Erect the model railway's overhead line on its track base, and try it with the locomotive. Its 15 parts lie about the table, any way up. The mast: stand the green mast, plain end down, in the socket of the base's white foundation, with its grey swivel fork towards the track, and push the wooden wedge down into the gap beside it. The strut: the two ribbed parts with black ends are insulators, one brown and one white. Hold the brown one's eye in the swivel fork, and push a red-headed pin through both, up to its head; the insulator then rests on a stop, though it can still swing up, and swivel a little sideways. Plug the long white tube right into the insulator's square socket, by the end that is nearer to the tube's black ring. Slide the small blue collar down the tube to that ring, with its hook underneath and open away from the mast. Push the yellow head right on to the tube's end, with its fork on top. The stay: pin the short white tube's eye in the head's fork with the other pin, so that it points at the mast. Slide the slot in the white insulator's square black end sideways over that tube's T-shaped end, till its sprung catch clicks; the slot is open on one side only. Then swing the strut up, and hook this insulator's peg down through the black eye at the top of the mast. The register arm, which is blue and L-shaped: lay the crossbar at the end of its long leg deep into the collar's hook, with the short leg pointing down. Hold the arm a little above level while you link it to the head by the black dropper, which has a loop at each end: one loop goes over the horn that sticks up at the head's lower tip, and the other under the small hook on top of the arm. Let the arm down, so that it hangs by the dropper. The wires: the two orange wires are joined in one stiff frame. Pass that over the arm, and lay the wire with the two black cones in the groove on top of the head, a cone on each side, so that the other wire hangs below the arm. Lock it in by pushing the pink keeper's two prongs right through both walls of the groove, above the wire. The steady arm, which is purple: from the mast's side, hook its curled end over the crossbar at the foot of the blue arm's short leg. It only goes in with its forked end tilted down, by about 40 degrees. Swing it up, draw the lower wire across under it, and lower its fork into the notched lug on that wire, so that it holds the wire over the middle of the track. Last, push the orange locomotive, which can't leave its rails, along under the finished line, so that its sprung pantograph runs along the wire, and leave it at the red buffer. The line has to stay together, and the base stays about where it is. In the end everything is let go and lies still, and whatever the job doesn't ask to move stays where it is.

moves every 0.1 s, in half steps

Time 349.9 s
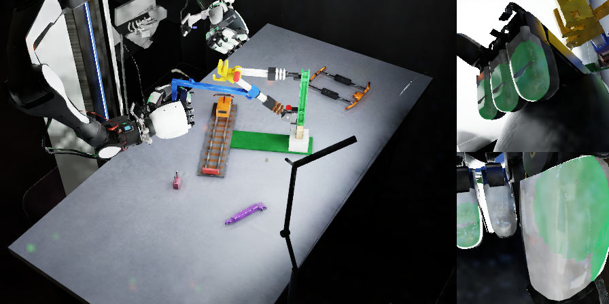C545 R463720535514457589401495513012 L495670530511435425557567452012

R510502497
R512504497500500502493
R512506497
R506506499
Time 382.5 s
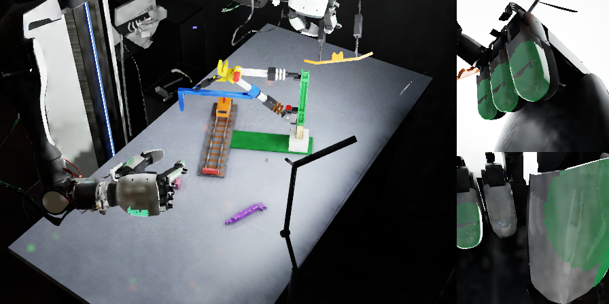C545 R467706454550469581416502553037 L555674530534593488586464463012

L461486456509524489500
L458490450509526487500
L454492447512528485500
L464494460509522489500
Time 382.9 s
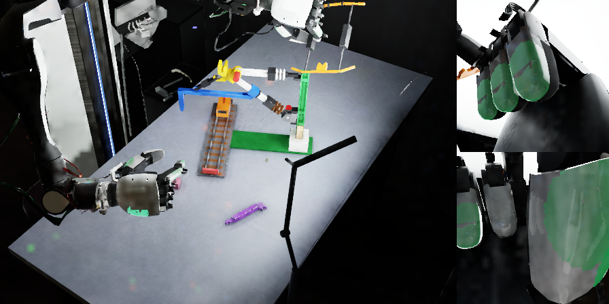C545 R467706455550470581416502553037 L547674521539592490575462446012

L457498454509524489500
L452500451512528485500
L464498464509522487500
L459502458511524487500
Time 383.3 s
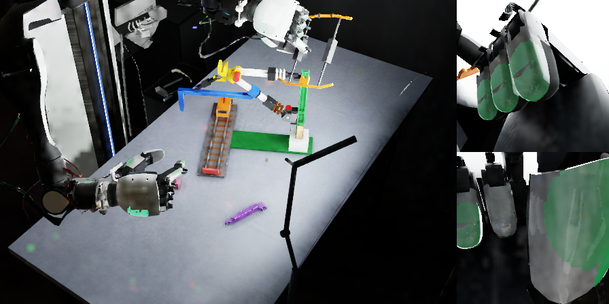C545 R467707455550470581415502553037 L540676513544589490563462432012

L455504455514528482500
L466500467509520487500
L458506462509524487500
L455508459512528483500
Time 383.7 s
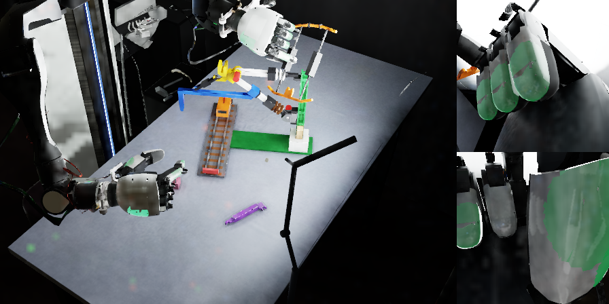C545 R467707455550470581415502553037 L533678507550586491548463420012

L447512453516532478500
L440520450516534480500
L436518450516534478500
L439518454516534478500
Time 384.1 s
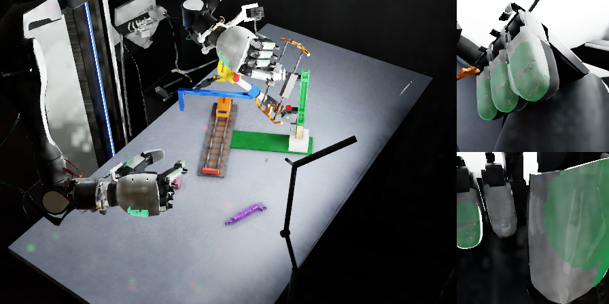C545 R467707455550470581415502553037 L523684498559580489525469408012

L437520458514534478500
L437520460514534476500
L438520462514534476500
L436522465512534477500
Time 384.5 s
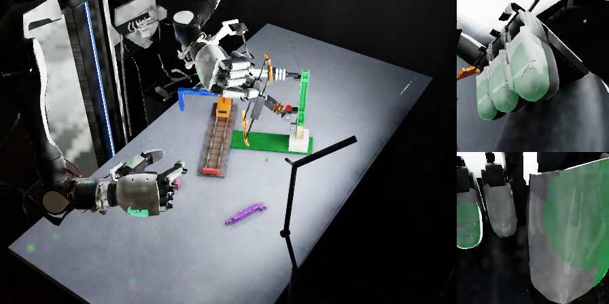C545 R467707455550470581415502553037 L512690491567572483499478402012

L434522467510534477500
L435522471511532475500
L433522473511532475500
L431522473510534477500
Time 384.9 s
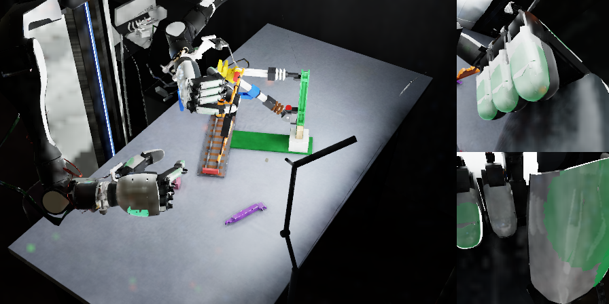C545 R467707455550470581415502553037 L500696486574563474475489404012

L433520479506532477500
L442516484504528479500
L454510487504522483500
L475500493501512490500
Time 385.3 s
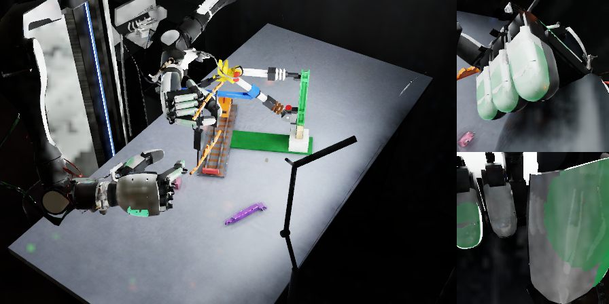C545 R467707455550470581415502553037 L490702483575556464458498409012

L479496494499510492500
L479496494499510490500
L479496494499510490500
L479498496499508494500
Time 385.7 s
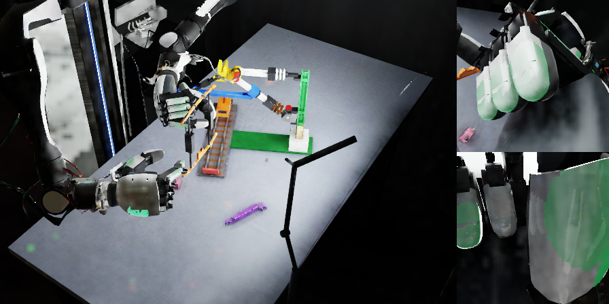C545 R467707455550470581415502553037 L487703483575553460453501412012

L483494496499508494500
L485492496497506492500
L485492496497506492500
L485494496499506492500
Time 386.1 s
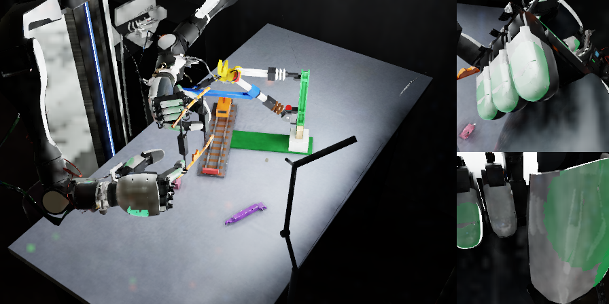C545 R467707455550470581415502553037 L484704482575551458449504414012

L490492497498506496500
L496490496
L502486498
L504484498
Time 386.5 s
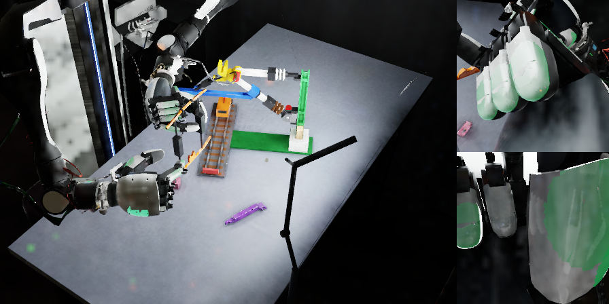C545 R467707455550470581415502553037 L482705482574551456446504416012

L504486498
L502486498
L502490500
L502492500
L502492498
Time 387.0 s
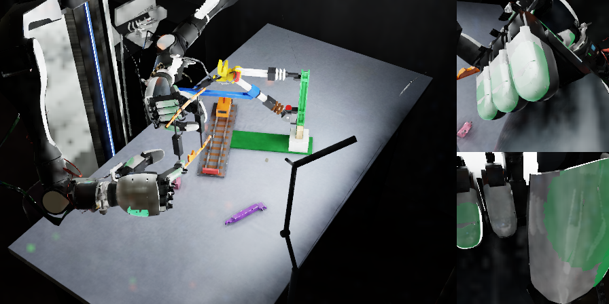C545 R467707455550470581415502553037 L482704482574550455446504416012

L502494500
hold
hold
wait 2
R503496512
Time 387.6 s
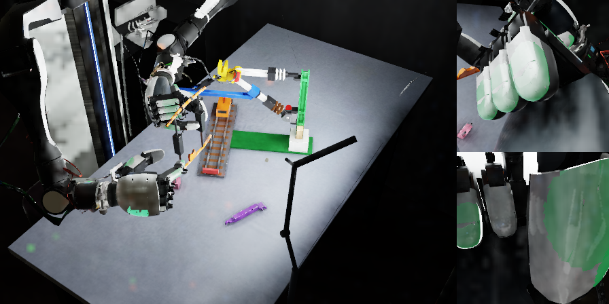C545 R467707455551470581416502554037 L482704482574550455447503415012

R509492525
R506492521
R506488517500500500500
R508490517
